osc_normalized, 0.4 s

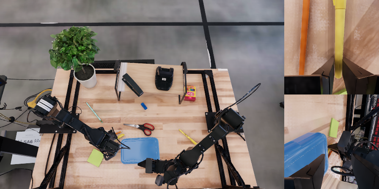R -244 4 137, 10 88 -46, 0 46 89, 32. L -132 213 15, 1 1 -100, -85 -53 -1, 8. Camera -291 14 1051, 42 -1 -91, -1 -100 1

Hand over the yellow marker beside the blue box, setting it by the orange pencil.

[0.000, 0.000, 0.000, 0.000, 0.000, 0.000, 0.20, -0.005, 0.001, 0.002, 0.000, 0.000, 0.000, 0.37]
